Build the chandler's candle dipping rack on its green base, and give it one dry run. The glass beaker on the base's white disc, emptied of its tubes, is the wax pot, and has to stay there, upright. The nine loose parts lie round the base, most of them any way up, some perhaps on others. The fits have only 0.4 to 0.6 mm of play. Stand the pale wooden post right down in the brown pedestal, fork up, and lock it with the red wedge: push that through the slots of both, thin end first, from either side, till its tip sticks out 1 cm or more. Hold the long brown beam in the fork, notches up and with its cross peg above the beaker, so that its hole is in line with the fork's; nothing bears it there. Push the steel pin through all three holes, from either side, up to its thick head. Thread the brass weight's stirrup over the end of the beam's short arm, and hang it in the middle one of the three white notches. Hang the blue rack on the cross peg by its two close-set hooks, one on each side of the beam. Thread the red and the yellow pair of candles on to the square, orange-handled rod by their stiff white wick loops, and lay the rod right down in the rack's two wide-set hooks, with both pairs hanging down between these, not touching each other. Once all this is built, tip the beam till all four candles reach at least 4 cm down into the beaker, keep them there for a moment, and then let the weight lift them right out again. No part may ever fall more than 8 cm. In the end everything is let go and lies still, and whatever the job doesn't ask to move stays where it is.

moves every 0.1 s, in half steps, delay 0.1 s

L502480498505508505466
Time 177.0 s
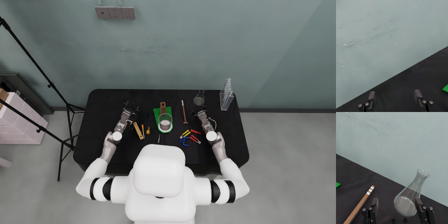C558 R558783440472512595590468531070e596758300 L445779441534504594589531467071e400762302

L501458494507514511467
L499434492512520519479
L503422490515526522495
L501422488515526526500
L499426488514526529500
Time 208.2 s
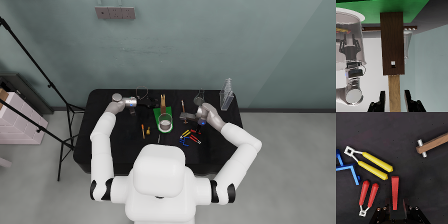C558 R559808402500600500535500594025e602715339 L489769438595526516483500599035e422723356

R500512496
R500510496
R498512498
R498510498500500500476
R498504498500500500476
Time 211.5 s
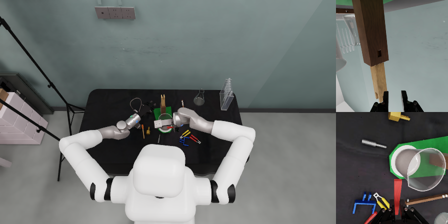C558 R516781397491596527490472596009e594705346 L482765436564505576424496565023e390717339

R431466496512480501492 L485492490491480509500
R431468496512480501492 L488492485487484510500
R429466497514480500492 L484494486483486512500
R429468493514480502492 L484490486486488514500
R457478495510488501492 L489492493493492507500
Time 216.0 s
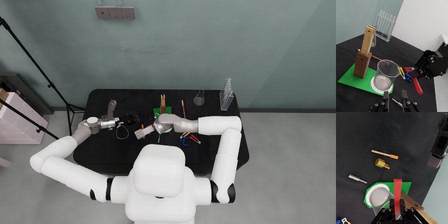C558 R483767394476587544458450576009e578696354 L461761402594521526533453419023e373705317

Re498488500 L498500498406480473500
Re498488500 L493500477446498488500
L491504457484516504500
L490502471497512504500
L497504478496512502500
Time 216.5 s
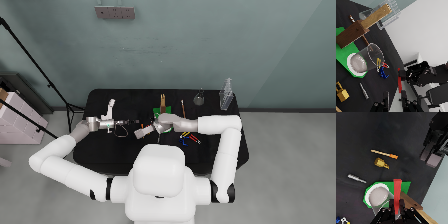C558 R483767394476586544458450576009e578695354 L461761396596522517528415456023e373704317

L503508475495516505500e503506508
L505508477495516505500e505506511
L506502483496512502500
L501502492498506502500
L504502500500504500500
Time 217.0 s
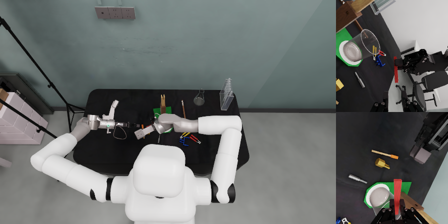C558 R483767394476587544458450576009e578695354 L462762389596526504525414456023e374704319

L508504501
L512506499498504500500
L512506499
Re496488500 L512506499498504502500
Re496488500 L506504499
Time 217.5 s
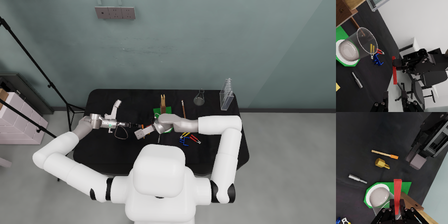C558 R483767394476587544458450576009e578695354 L464763389597526501524413456023e375704321

hold
L496502502
L496502502
L496502502
hold
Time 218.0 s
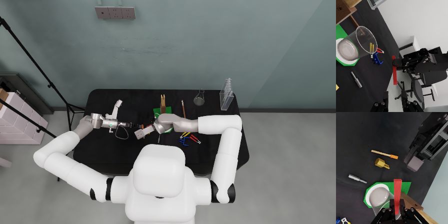C558 R483767394476587544458450576009e577694354 L465763389596526500524413456023e375704322

hold
hold
L514502502502498498500
L531502504503496496500
L528500497
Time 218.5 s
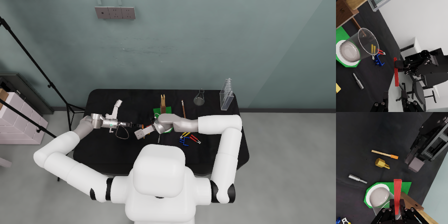C558 R483767394476587544458450576009e577693354 L466764390597526502524414456023e376704322

L524500495
L524502499
L526502497
L522502497
L520502498
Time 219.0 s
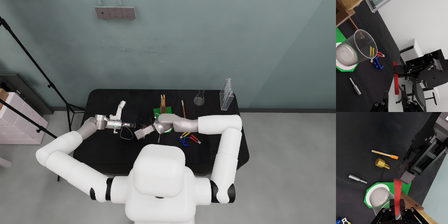C558 R483767394476587544458450576009e577693354 L472765390597525502524414455023e377705324

L516500496
L516498496
L516500498
L516500498
L510498499500500500477
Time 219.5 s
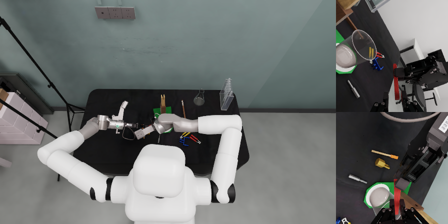C558 R483767394476587544458450576009e577693354 L475766390597525502524414455023e377706325

L506496499500500500477
L504498500500500500489
L500500500500500500493
L500500500500500500493
L500500500500500500493
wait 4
R500500500500500500514
R500500500500500500511
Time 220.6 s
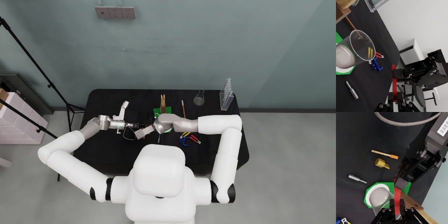C558 R483767394476587544458450576010e577693354 L476765389597525502523414455008e378706326

R500500500500500500508
hold
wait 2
R503488496
R507478489
R516468484
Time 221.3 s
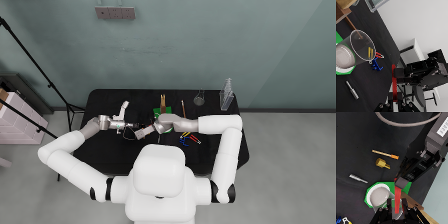C558 R483766393476587544458450576019e578693354 L476765389597525502524414455008e378706326

R524466481
R544488485 L499504510508502501493
R563510488 L498508518517504504493
R548516494 L500506514511504505493
R538528499 L498506520513504505493
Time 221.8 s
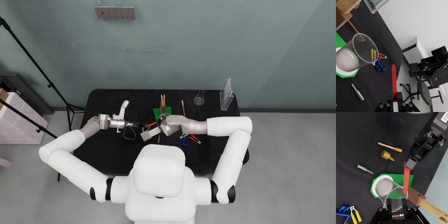C558 R493762389476587544458450576019e588691349 L475767391596527502525417449008e379706327

R545544503 L494510531521506508493
R555554501 L494512535523506507493
R551554502 L493514539523508507493
R549556504 L491518543525508509493
R545552503 L493516541523506507493
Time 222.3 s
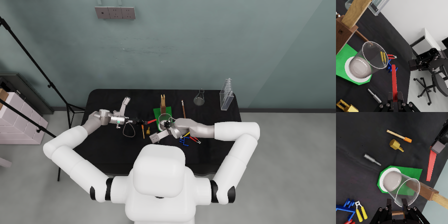C558 R504772391475586544458449575019e596695345 L473770400594533502526430433008e382706332

R540546501 L490518548525506507493
R536544502 L487524560531508510493
R524530501 L491518541521506508493
R512514501 L495518543519506508493
L491524558527510511493
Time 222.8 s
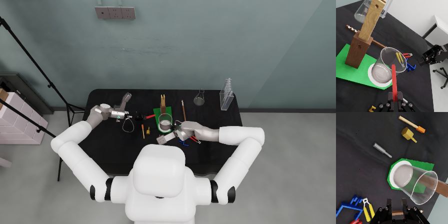C558 R512782391476587544458450576019e602698341 L470774412592540505526450418008e388708339

L495516541519506506493e523520519
L497516543521504508493e524522517
L497522557529508511493
L501514540519506506493
L504516536519506506493
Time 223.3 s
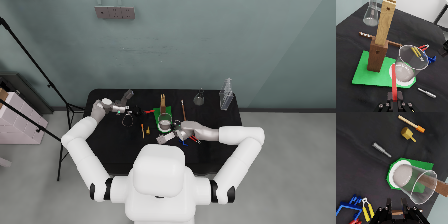C558 R512782391476587544458450576019e602699341 L469779424589545508523471407008e396712345

L505518542525508509493
L508514533519506506493
L511510525517504504493
L513512523517504506493
L517508520513504505493
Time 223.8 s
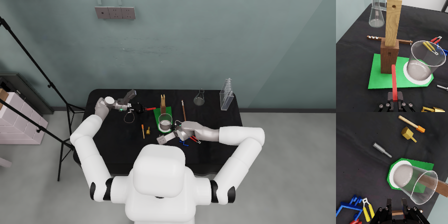C558 R512782391476587544458450576019e602699341 L470782433587549512519490402008e403715350

L512508517511504505493
L507506511508502503493
L509504507
L513506505502502502493
L515504506
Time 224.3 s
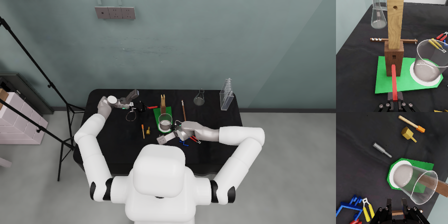C558 R512782391476587544458450576019e602699341 L473783436586550514518497402008e406716351

L515504506504502502493
L510502503
L506502499
L504502500
L504502498
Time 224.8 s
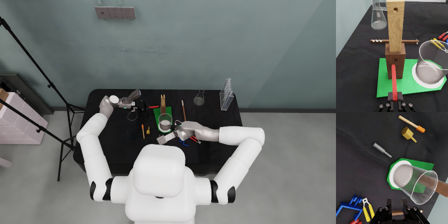C558 R512782391476587544458450576019e602699341 L475784437585550514517500401008e409717352

hold
hold
hold
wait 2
L502498500500500500507
L506496499
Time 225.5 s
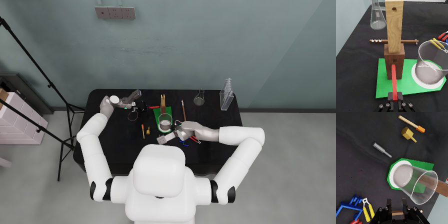C558 R512782391476587544458450576019e602699341 L476784437585550514516500401008e409717352

L506496499
L506496497500502498500
L506498499
L508498501
L512498501
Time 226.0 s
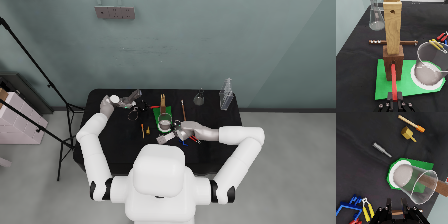C558 R512782391476587544458450576019e602699341 L477783437586550513516500401008e409717353

L510498503
L512498503
L510498503
L510498503
L510498503
